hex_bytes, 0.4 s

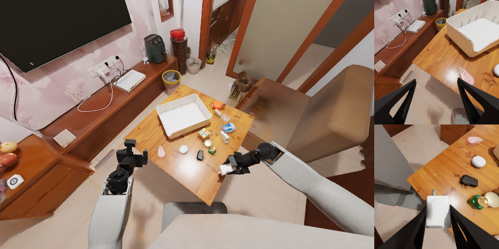R 203 657 159, -65 74 -16, -22 2 98, 46. L -261 616 241, -8 60 79, 99 15 -1, 89. Base. Head 0 57. Camera 753, 0 84 55, 100 0 0

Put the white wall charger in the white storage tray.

A4AA6670F76F811846FC780080080080080080002C8017FF803800800
